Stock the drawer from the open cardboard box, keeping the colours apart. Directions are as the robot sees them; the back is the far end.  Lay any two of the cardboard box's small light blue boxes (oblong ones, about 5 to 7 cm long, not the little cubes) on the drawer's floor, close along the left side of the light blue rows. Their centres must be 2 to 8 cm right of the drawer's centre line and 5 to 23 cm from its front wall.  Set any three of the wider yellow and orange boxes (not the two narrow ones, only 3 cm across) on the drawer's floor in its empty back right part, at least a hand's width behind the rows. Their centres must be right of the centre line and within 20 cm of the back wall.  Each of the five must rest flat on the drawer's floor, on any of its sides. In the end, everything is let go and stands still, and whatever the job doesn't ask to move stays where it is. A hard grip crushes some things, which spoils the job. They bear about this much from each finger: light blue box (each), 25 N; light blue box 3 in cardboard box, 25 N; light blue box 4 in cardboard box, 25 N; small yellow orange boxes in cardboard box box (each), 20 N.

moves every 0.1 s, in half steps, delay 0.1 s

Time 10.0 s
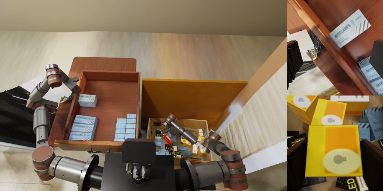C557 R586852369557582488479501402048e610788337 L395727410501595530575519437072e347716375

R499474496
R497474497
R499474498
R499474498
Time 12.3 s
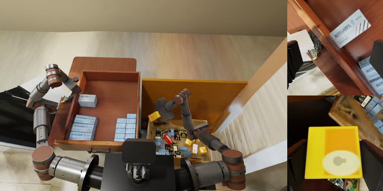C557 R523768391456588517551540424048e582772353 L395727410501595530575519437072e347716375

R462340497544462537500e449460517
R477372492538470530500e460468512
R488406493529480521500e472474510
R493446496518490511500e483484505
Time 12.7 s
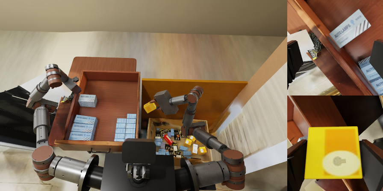C557 R517739390433570527554570453048e573765357 L395727410501595530575519437072e347716375

R497480497507496504500e494494502
hold
hold
hold
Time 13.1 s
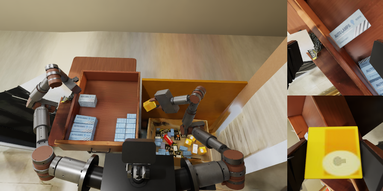C557 R517737389432567528553572456048e571763357 L395727410501595530575519437072e347716375

hold
R499500502e498498501
R494498508502498499500e496496501
R486492517504494499500e495492504
R480490525506490500500e493488506
R476488532510488499500e491486505
R470488538512486497500e487482506
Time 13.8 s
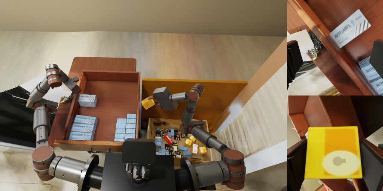C557 R513735395430567527557574464048e570761358 L395727410501595530575519437072e347716375

R465488544514484498500e486478508
R460488549516484497500e483476507
R457490552517482495500e482472509
R454492555519480492500e480468510
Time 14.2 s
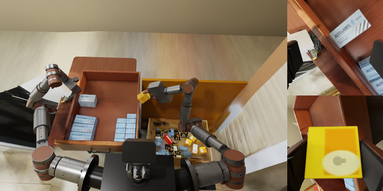C557 R504732406429565526563576481048e566756360 L395727410501595530575519437072e347716375

R452498556521480492500e479468508
R448504557522478491500e479468508
R447508555524476489500e479466508
R447514553525476486500e479462506
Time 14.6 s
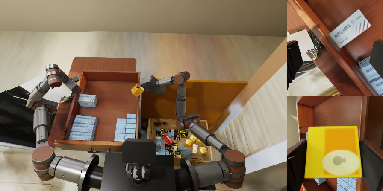C557 R493733419429566525569572507048e562749361 L395727410501595530575519437072e347716375

R446518549525476484500e479462506
R447526545526474482500e478462504
R448528542528472481500e478462502
R452532535526472482500e480464502
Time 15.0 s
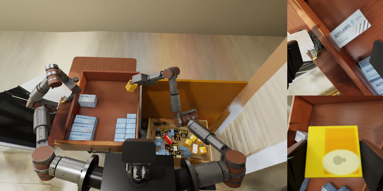C557 R482739430433570526574557535048e558742362 L395727410501595530575519437072e347716375

R455534530525474480500e482464501
R457536525527472478500e482466501
R461538522527472478500e483466499
R466540518523472481500e485470498
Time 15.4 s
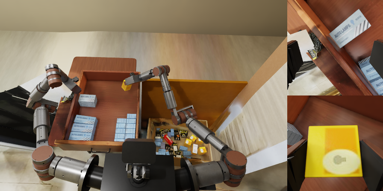C557 R473747436440575527571535561048e554734363 L395727410501595530575519437072e347716375

R470538513522472481500e485472498
R475536507522476481500e487474498
R479534506520478482500e489476497
R483532505516478483500e489476497
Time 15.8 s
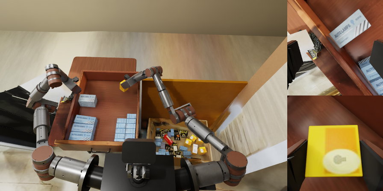C557 R468754439445578529562516577048e551730362 L395727410501595530575519437072e347716375

R486526502513482486500e489478497
R489520499509486489500e493486498
R492514500507490494500e496490499
R496506499505494496500e498496499
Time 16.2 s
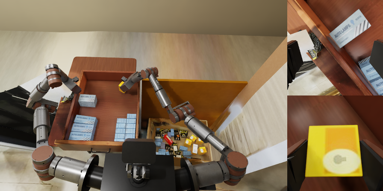C557 R465760440449581529553503585048e549726362 L395727410501595530575519437072e347716375

Re498498499
hold
hold
hold
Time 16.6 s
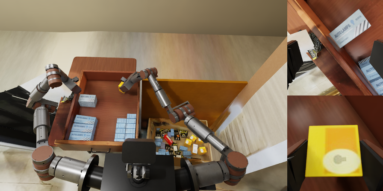C557 R465760439450581530551500586048e549726361 L395727410501595530575519437072e347716375

hold
R500512500
R501522502
R500524500
R500518500
R500514500e517504509
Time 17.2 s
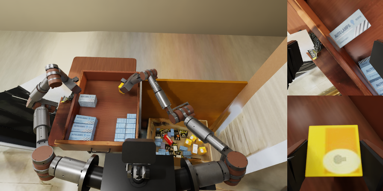C557 R464764439450581530551500586048e550727362 L395727410501595530575519437072e347716375

R502514499e520502513
R505512503
R502508501
R500504500500500500514
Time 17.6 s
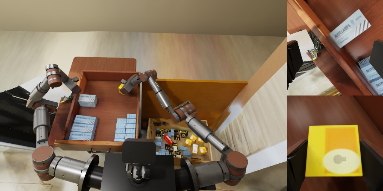C557 R464766439450581530551500586048e552728363 L395727410501595530575519437072e347716375

R500500500500500500511
hold
hold
hold
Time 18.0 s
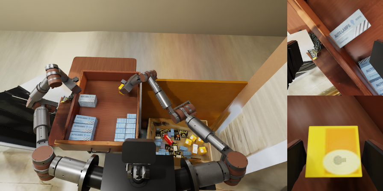C557 R464767439450581530551500586060e552729363 L395727410501595530575519437072e347716375

hold
R504490499
R505478496
R507474496
R506484498e519492513
R504484499e519488515
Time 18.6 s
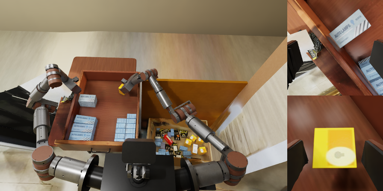C557 R465762438449581529550501586060e553728363 L395727410501595530575519437072e347716375

R511478501
R504486501
hold
hold
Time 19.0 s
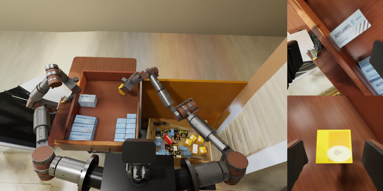C557 R466760438449581530551500586060e555727365 L395727410501595530575519437072e347716375

hold
R502496501e502500501
R511484501499506502500e507502504
R520470503497510505500e517508509
R528460502497512505500e525508514
R536452496496516507500e534512517
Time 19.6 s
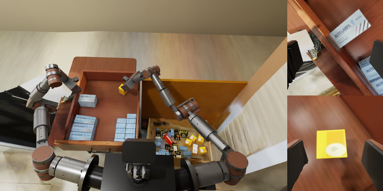C557 R470754438449580532556503583060e559728367 L395727410501595530575519437072e347716375

R544448485494516508500e543516519
R550450473493516506500e548516521
R555456461495516506500e554518522
R561466445495516504500e560520520
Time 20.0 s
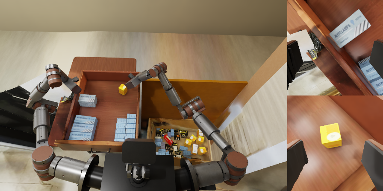C557 R479743433449579534565510575060e567731371 L395727410501595530575519437072e347716375

R566482428493514498500e564518521
R574498418492514494500e566514518
R582512409493514492500e569516515
R588526401495512489500e569516513
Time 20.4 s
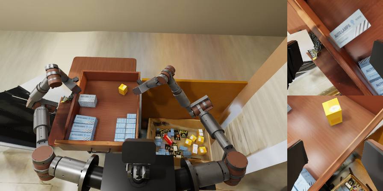C557 R496741413455583534575514565060e582735375 L395727410501595530575519437072e347716375

R596538401495510485500e569514509
R600548406497510482500e565512508
R604550413499512482500e562510505
R605550419501510481500e557508502
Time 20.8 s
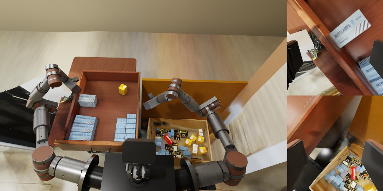C557 R518751391469589535582506557060e596738377 L395727410501595530575519437072e347716375

R599548431501510481500e552506501
R590542444501508483500e544504500
R576532455502506487500e535504498
R556524469503504489500e525502499
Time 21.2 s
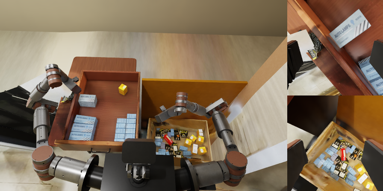C557 R537760378483591537586495552060e606739377 L395727410501595530575519437072e347716375

R530512483502502493500e513500500
R511504495e506500500
hold
hold
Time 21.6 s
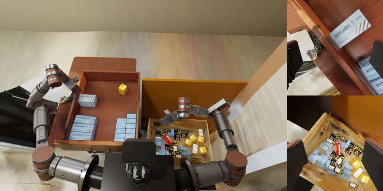C557 R541762376486591538586492551060e609740376 L395727410501595530575519437072e347716375

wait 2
R501508504499504502500e506506498
R508534514495520506500e520524490
R521570527493538506500e536546479
R535604535492552507500e553564468
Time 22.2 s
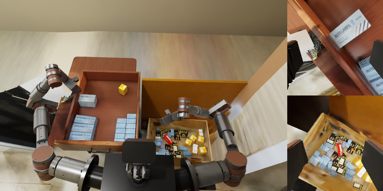C557 R543769379488592538593497537060e614745373 L395727410501595530575519437072e347716375

R557632537492564507500e567574453
R581656535495570504500e578580439
R600674523500574500500e585580427
R625680507505572494500e588570418
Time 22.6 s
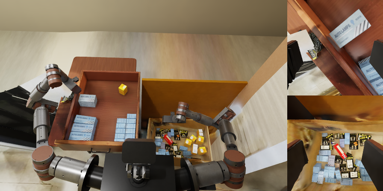C557 R559801388504592538599502484060e629760362 L395727410501595530575519437072e347716375

R643678489508564491500e590560411
R650664472511554488500e587548408
R650644456513544486500e580534412
R637618447513534488500e571520421
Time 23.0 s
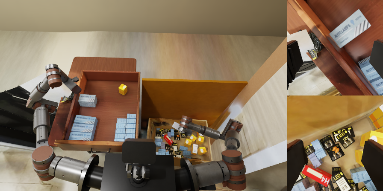C557 R590836384527587541583501444060e646770344 L395727410501595530575519437072e347716375

R618592448511524488500e559510432
R589564457508514491500e542504450
R550534473503508495500e525500472
R519514488e509500489
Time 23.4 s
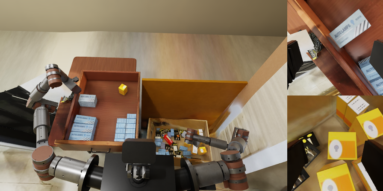C557 R609850375538583541575499433060e655772333 L395727410501595530575519437072e347716375

R502502499
hold
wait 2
R501506502e501500498
R501518504e498504494
